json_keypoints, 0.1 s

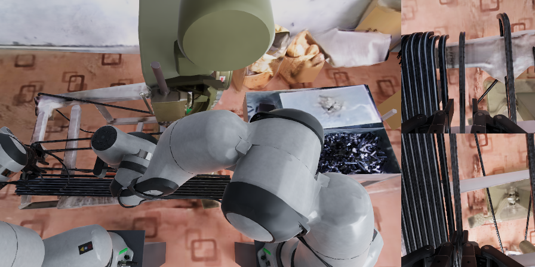R 277 216 203, -1 -1 -100, 99 -12 -1, 10. L 297 576 198, -1 -1 -100, 100 -6 -1, 29. Camera 55 -19 1130, 38 0 -92, 0 -100 0
{"right": {"points": [277.7, 216.8, 323.1, 262.2, 217.9, 203.2, 291.6, 214.4, 203.0]}, "left": {"points": [298.4, 577.1, 317.9, 321.2, 574.7, 197.6, 272.2, 577.7, 198.2]}}

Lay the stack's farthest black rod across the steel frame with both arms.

{"right": {"points": [277.3, 216.0, 322.7, 266.6, 216.5, 202.8, 286.4, 214.1, 202.7]}, "left": {"points": [300.9, 582.9, 308.0, 324.7, 580.4, 187.9, 276.1, 583.7, 188.1]}}
